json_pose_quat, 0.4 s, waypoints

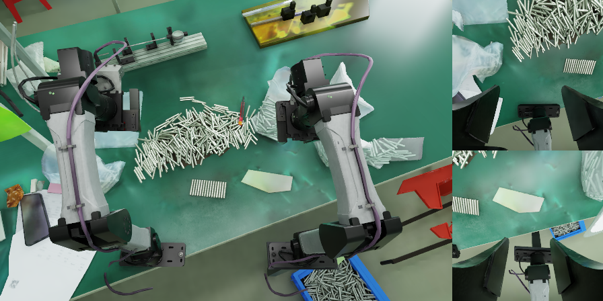R 263 -180 273, 38 3 -92, 5 -100 -2, 58. L 280 274 310, 48 -1 -88, -1 -100 1, 87. Camera -105 -15 913, 46 2 -89, 1 -100 -2
{"right": {"position": [0.263, -0.180, 0.273], "rotation": [0.013, -0.981, -0.024, -0.194], "gripper": 0.058}, "left": {"position": [0.280, 0.274, 0.310], "rotation": [0.005, 0.969, -0.005, 0.246], "gripper": 0.087}}

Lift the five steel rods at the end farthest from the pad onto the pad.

{"right": {"position": [0.253, -0.089, 0.227], "rotation": [0.007, -0.981, 0.026, -0.192], "gripper": 0.035}}
